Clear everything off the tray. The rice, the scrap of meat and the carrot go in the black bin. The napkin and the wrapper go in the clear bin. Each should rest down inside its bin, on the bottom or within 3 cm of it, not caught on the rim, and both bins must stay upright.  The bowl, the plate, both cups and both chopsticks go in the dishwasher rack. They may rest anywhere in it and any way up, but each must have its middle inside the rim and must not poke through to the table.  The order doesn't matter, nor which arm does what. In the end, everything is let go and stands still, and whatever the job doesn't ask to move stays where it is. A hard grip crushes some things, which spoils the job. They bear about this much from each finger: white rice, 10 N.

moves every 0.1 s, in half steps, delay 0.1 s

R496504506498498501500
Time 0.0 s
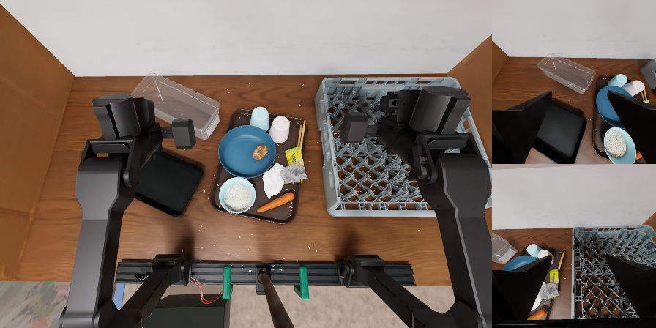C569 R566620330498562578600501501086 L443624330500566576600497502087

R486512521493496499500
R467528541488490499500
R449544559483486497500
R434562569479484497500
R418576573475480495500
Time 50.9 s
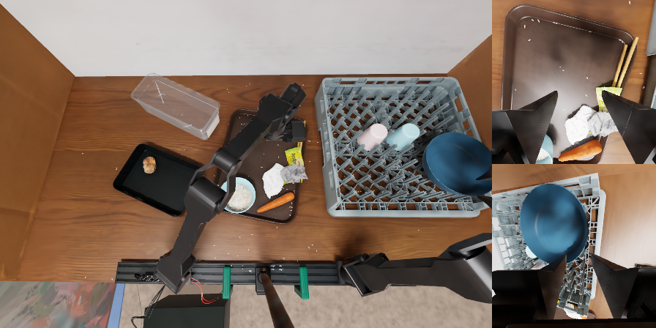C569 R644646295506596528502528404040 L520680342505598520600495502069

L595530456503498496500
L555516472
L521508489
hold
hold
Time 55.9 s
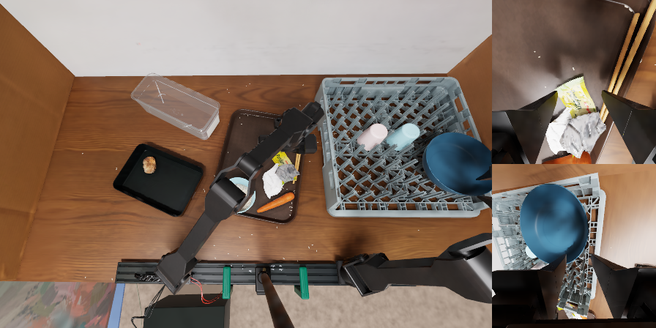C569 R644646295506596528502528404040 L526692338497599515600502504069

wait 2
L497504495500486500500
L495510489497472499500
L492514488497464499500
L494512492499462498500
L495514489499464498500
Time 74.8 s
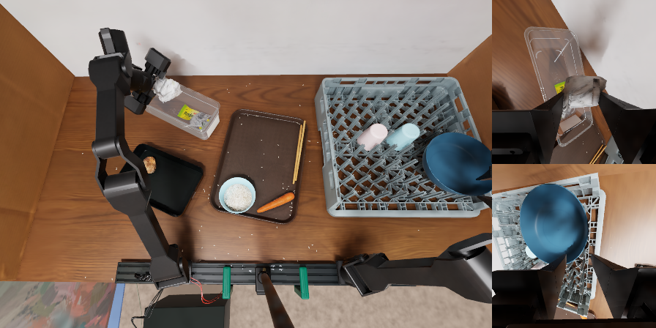C569 R644646295506596528502528404040 L424652379509583555557450566045

hold
hold
L496512506499498503490
L495520512501496506490
L495526516499496507490
L495526516499494507490
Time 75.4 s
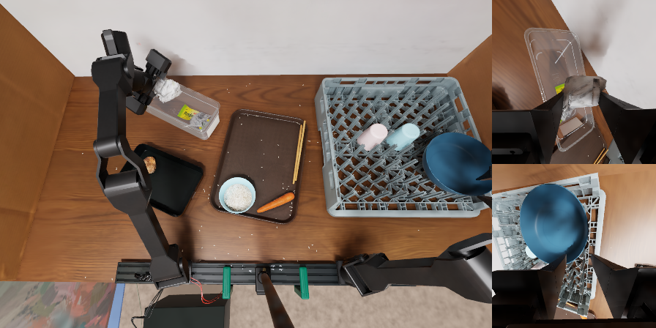C569 R644646295506596528502528404040 L423655381507583555557452566045

L493522517499494507490
L490524516499494507490
L494520514501496506490
L496520513501496506490
L494524514498496505490
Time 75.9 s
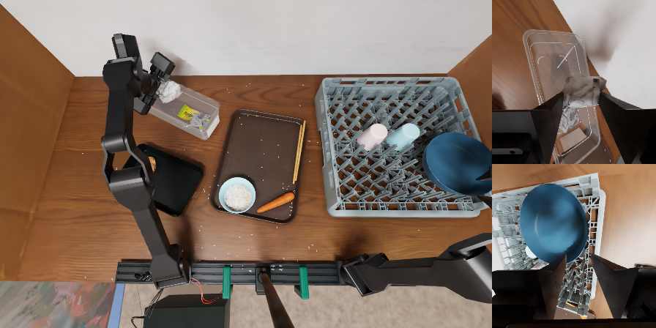C569 R644646295506596528502528404040 L422661384500584555557455569045

L492526515498496505490
L495524516499496507490
L493524517499494507490
L494522519499494507490
L494520514501496506490
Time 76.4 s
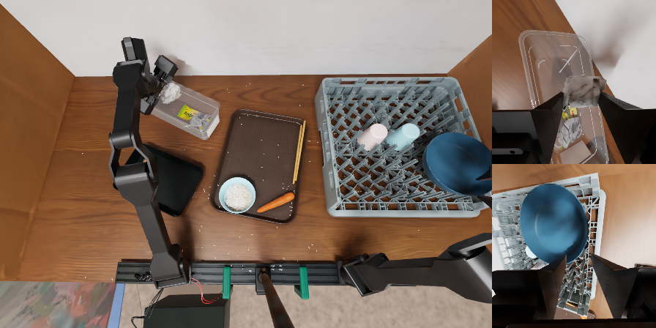C569 R644646295506596528502528404040 L420667388493584553557460571045

L495522512501496506490
L495526512498496505490
L495524512498496505490
L496528513498496505490
L496526513501496506490
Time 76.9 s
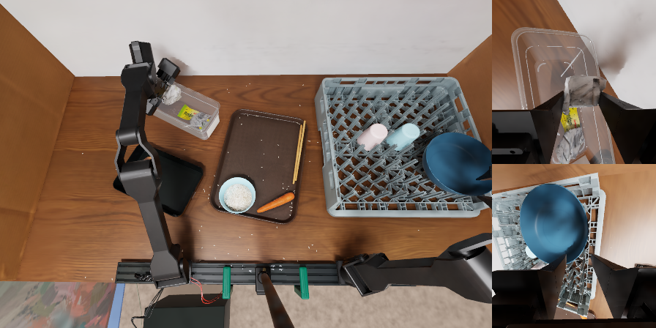C569 R644646295506596528502528404040 L418673391487584553557463574045

L497522513
L498514505499498503514
L498504501498500501512
L498496501500500500510
hold
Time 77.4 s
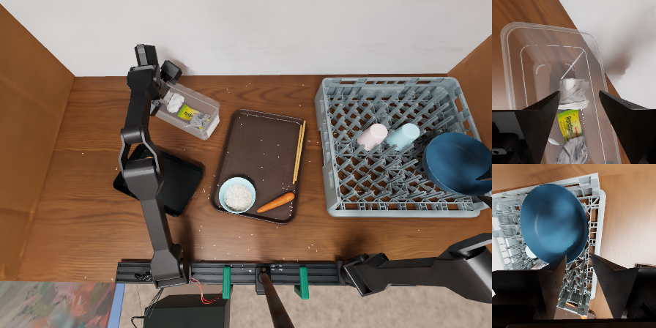C569 R644646295506596528502528404040 L417676393484584552557465574057

hold
hold
hold
hold
L501460497505508511500
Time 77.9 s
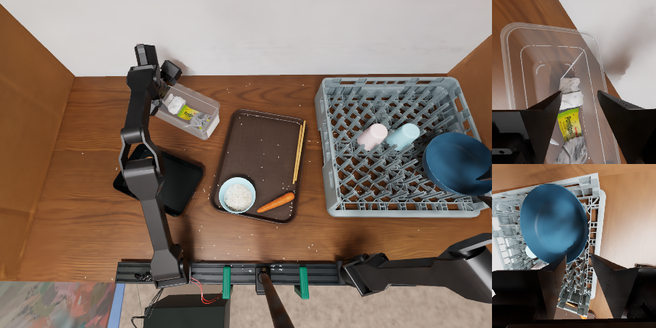C569 R644646295506596528502528404040 L417676393484584552557465574055

L501420497514518522500
L520404481506528520493
L537410463496532513493
L528450472493520508500
L512486492496508502505
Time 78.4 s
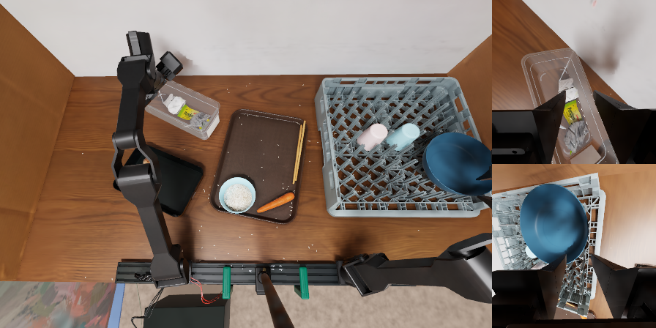C569 R644646295506596528502528404040 L422659389485581557573470561046

hold
hold
hold
hold
hold
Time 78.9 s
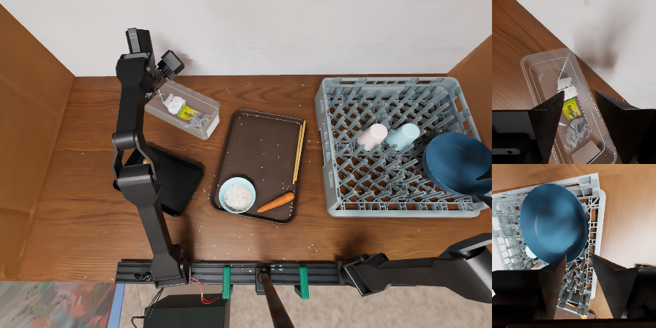C569 R644646295506596528502528404040 L422658389485581557574471560047

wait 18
L517502498498506501500
L559512492493518504500
L618526480486536507500
L674540463480554513500
L712548435474568515500
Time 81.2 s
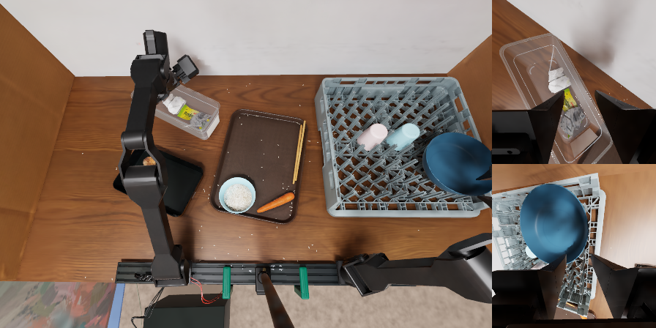C569 R644646295506596528502528404040 L438661386492584554584477549047

L731554403472580519500
L736556369472588519500
L727560337471594522500
L704558311472598523500
L673554293474598524500
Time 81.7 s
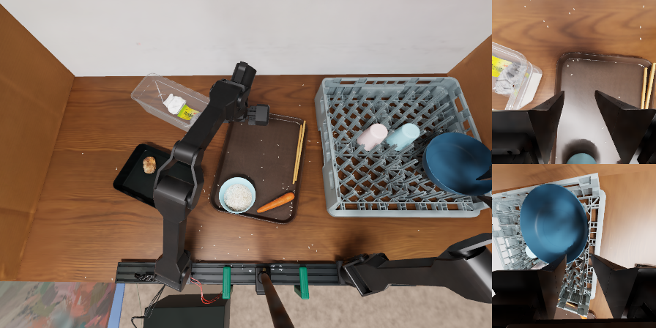C569 R644646295506596528502528404040 L495674355510595530598496480047

L634548288477594525500
L596540296480588523500
L563534315481578521500
L536526347486564516500
L519518387488548513500
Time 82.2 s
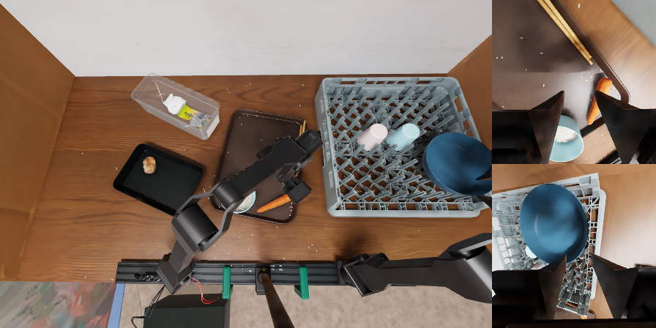C569 R644646295506596528502528404040 L523683305505600505557501418047

L507510434495528507500
L498506474497510504500
L498502496
hold
hold
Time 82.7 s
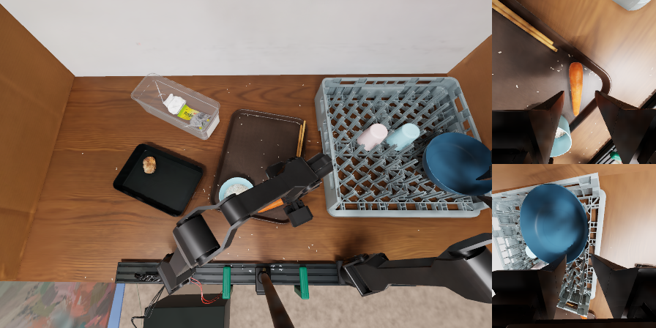C569 R644646295506596528502528404040 L525685293501600500541499409047

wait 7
L496510497
L493522499
L488530499
L491528500500498500500
L491526500
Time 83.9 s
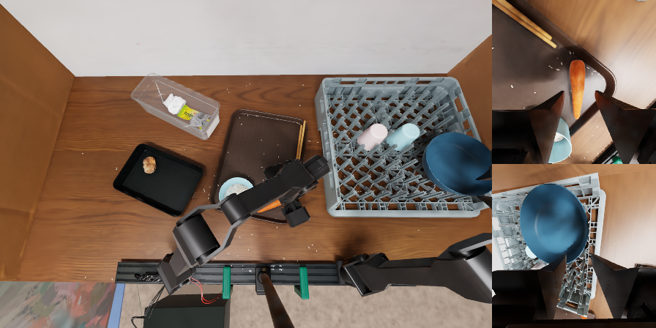C569 R644646295506596528502528404040 L523689293501600500542499409047

L496526500
L499528498
L502530499
L500532500
L500522500
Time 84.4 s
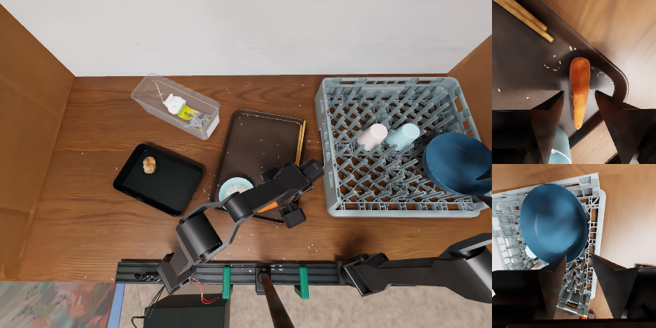C569 R644646295506596528502528404040 L522696293501600500543499410047

L498510501500498500468
L500500500500498500468
L499502498500500500481
L500500500500500500494
L498500501500500500494
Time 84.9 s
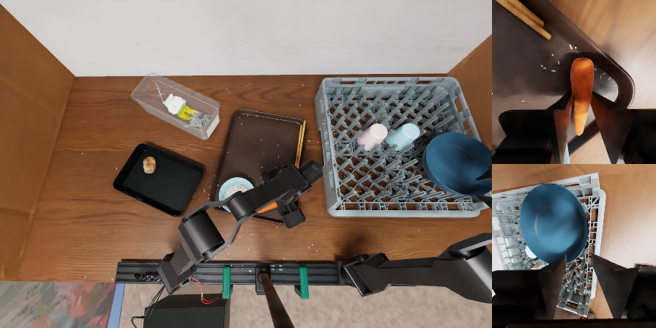C569 R644646295506596528502528404040 L522698293501600500543499410023

L501500502500500500494
L499456498500502500504
L499408498
L483404502502484499500
L463428503500470500500
L454440506498462501500
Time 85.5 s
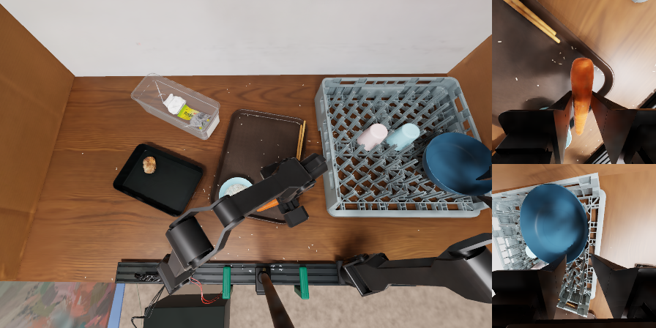C569 R644646295506596528502528404040 L520684293501600500548499412023

L454438506498462501500
L475462504500476500500
L491486500502492499500
L500500500
hold
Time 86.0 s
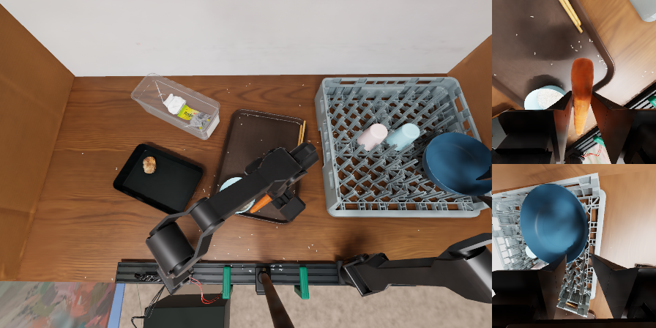C569 R644646295506596528502528404040 L513674294501600500565499424023

hold
hold
L496500505500498500500
L485502519499490498500
L464506536500480500500
L446508552500472500500
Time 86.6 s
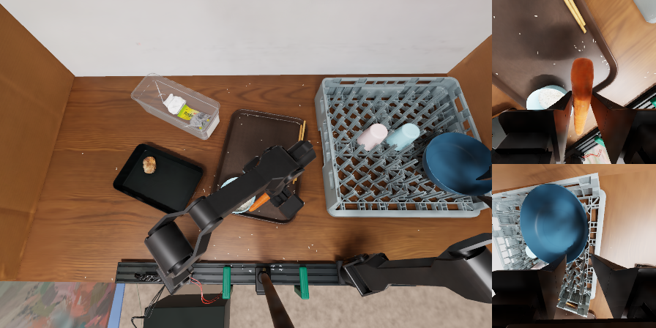C569 R644646295506596528502528404040 L511675296501600500568499427023

L429510563500464500500
L410512570498456501500
L392516571498450501500
L376516570500444500500
L361520562500440500500
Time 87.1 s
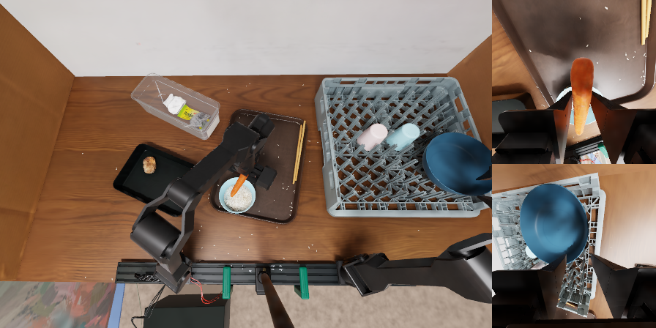C569 R644646295506596528502528404040 L489677312501600500590499456023

L351518551500438500500
L342518538500436500500
L336518523499436498500
L339518506499436498500
L345518491500438500500
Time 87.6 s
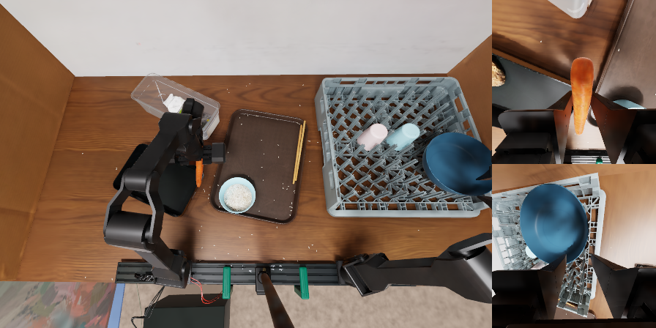C569 R644646295506596528502528404040 L451682322500600500600499509023

L351518477500438500500
L361518465500442500500
L378514459500446500500
L396512454500452500500
L414512454499460498500
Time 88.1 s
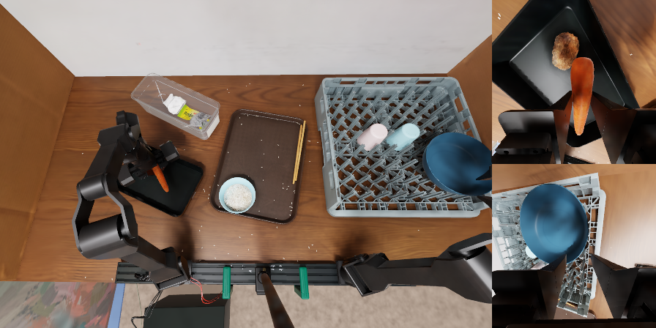C569 R644646295506596528502528404040 L417686315500600501582499557023

L431510461502468499500
L453508470502476499500
L474506480500486500500
L490502494
hold
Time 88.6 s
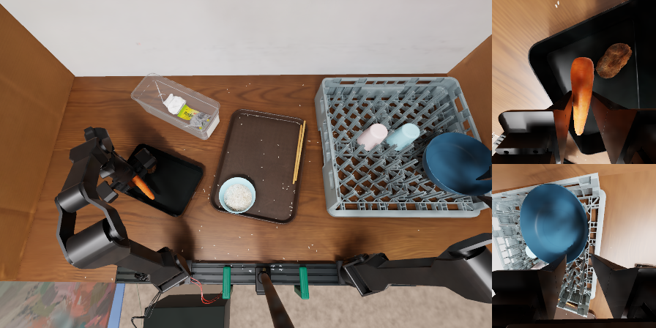C569 R644646295506596528502528404040 L403687307500600501568499573023

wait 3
L500512500
L500524500
L502532499
L500530500
L500530500
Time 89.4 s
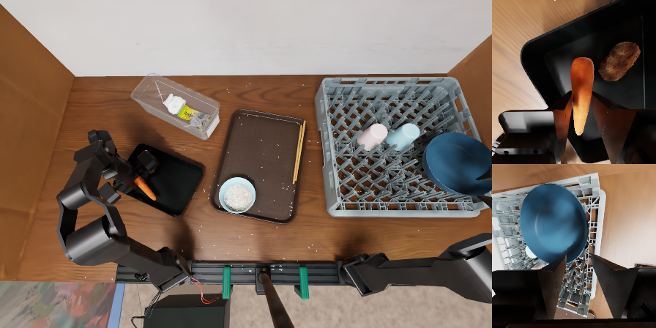C569 R644646295506596528502528404040 L403692307500600501568499573023

L500530500
L500526500
L500514500500500500518
L502506499500500500518
L500500500500500500512
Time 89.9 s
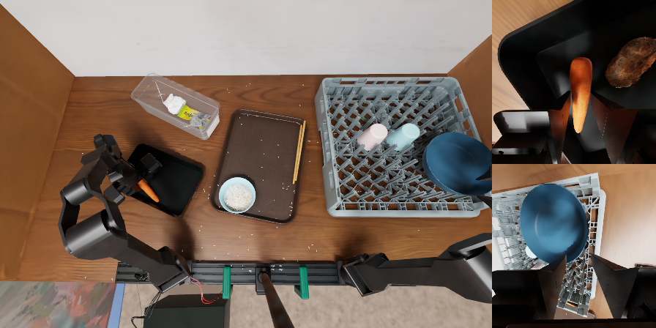C569 R644646295506596528502528404040 L403698307500600501568499573036

hold
hold
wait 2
L499476498
L500450500
L502436499
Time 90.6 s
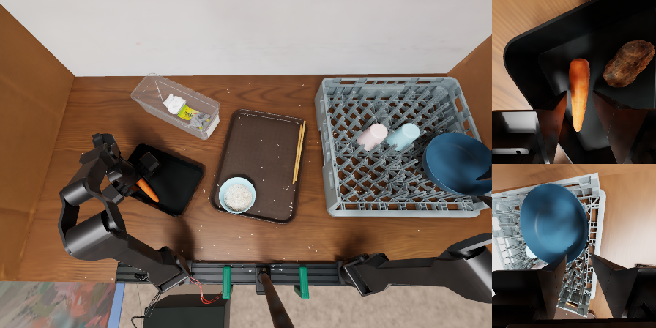C569 R644646295506596528502528404040 L403695307500600501568499573039

L502436499
L469432509
L438428518
L420426523
L421426522
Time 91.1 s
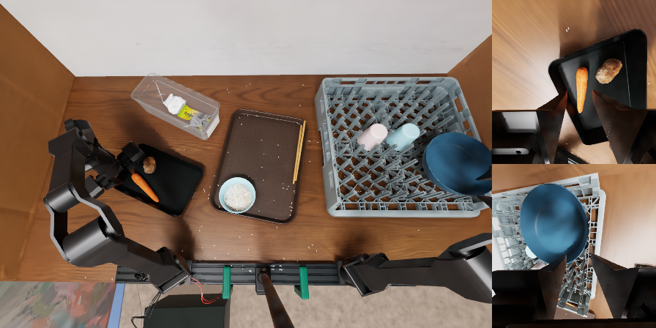C569 R644646295506596528502528404040 L395678309500600501568499574039

L421424522
L423426521
L454458512
L487488505
L501504502
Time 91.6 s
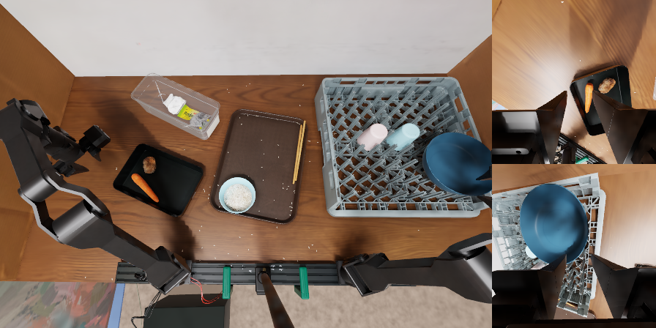C569 R644646295506596528502528404040 L379663313500600501568499573039

hold
hold
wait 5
R496502506
R487506518498494501500
R473512536494486501500
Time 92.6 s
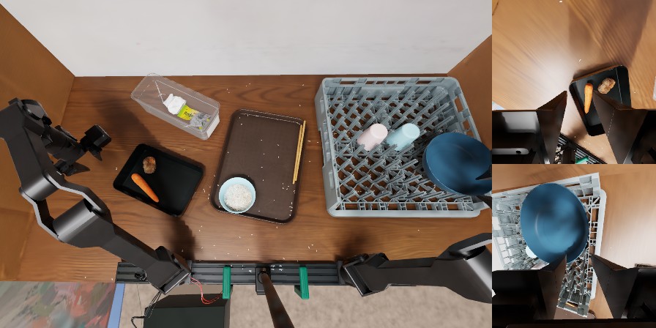C569 R643646296506596528503528404040 L379663314500600501568499573039

R461516551489478501500
R445522564487472502500
R429526572485468501500
R415528579483464497500
R398530581480458497500
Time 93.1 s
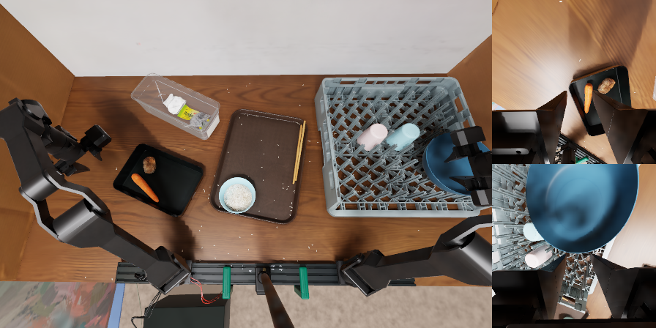C569 R632651309500598521522521405040 L379663314500600501568499573039

R385530579481454494500
R373532572480452492500
R362534564479450490500
R355534554480450488500
R350532540482448487500
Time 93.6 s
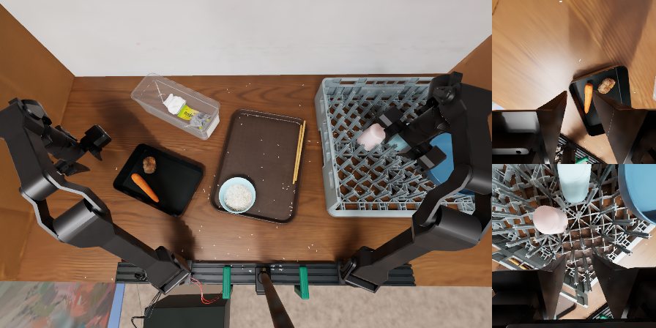C569 R597660329502600502562501422040 L379663314500600501568499573039

R353530528486450485500
R355528515487450484500
R362526503489454483500
R374524495491458482500
R387520486492462484500
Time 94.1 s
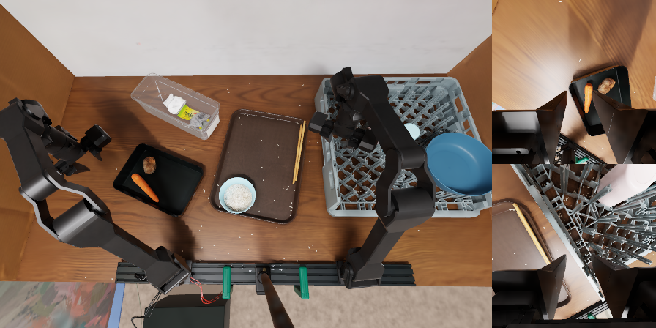C569 R560668333516599495588483456040 L379663314500600501568499573039

R404518484495466487500
R425514484497472490500
R445510485498480492500
R470504490499488494500
R489502496
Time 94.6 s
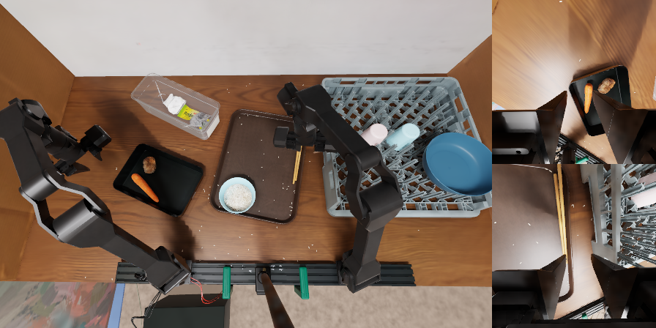C569 R540671329526596496594473480040 L379663314500600501568499573039

hold
hold
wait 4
R498512501501500502488
R496522502502500504488
R496530502
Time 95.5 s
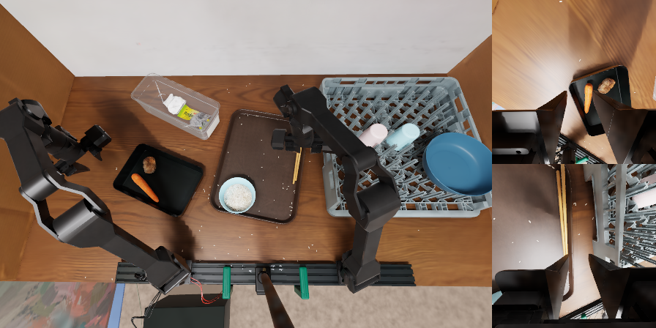C569 R539673328527596497594473481027 L379663314500600501568499573039

R496530502500498504505
R496530502
R496528502500498504500
R496524502
R498514501
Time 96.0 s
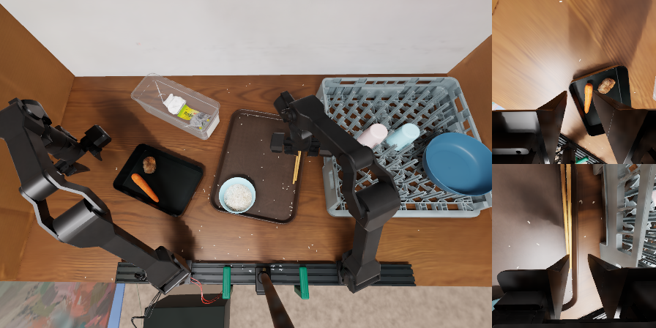C569 R539680328524597497595476481029 L379663314500600501568499573039

R497512499
R497516499501500502500
R498518501
R496516502500498504500
R498514501
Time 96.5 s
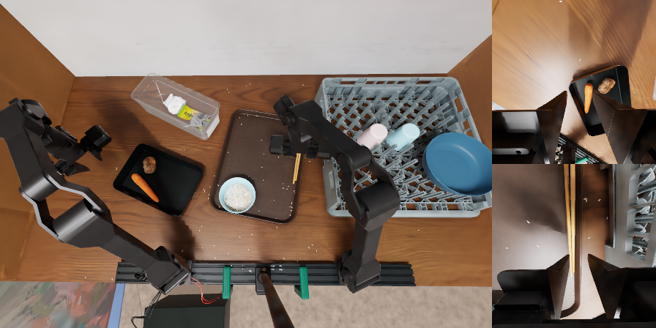C569 R538684329523597498596477481029 L379663314500600501568499573039

R497514499
R500512500
R500510500
R500510500
R498512501501500502500
